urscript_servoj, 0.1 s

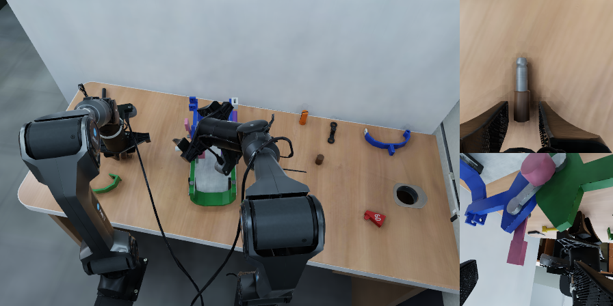R joints 13 84 -45 79 37 65, 312 70 164, 43 72 -55, -90 40 -18, 90. L joints 19 99 -51 2 37 -7, 298 269 17, 16 7 -99, 42 -91 0, 30. Camera -178 -117 807, 56 11 -82, 20 -98 1
servoj([0.2300, 1.4733, -0.7825, 1.3784, 0.6387, 1.1306]) # right
rq_move(3) # right
servoj([0.3253, 1.7295, -0.8829, 0.0432, 0.6401, -0.1206]) # left
rq_move(172) # left

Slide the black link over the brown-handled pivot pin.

rq_move(2) # right
servoj([0.3316, 1.7288, -0.8745, 0.0428, 0.6219, -0.1121]) # left
rq_move(171) # left
